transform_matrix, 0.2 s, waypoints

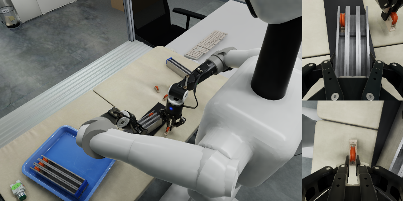R 287 -68 35, -3 20 -98, 99 15 0, 14. L 389 22 43, -10 -53 -84, -98 17 0, 64. Camera -22 428 881, 43 -50 -75, -76 -65 0
right matrix: -0.151 0.988 -0.032 0.287 0.967 0.154 0.203 -0.068 0.206 0.000 -0.979 0.035; gripper: 0.014
left matrix: -0.146 -0.985 -0.096 0.389 -0.828 0.175 -0.532 0.022 0.541 0.002 -0.841 0.043; gripper: 0.064

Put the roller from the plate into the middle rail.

right matrix: -0.058 0.998 -0.006 0.296 0.976 0.058 0.209 -0.077 0.209 0.006 -0.978 0.076; gripper: 0.000
left matrix: -0.146 -0.985 -0.096 0.390 -0.828 0.175 -0.533 0.022 0.542 0.002 -0.841 0.043; gripper: 0.023
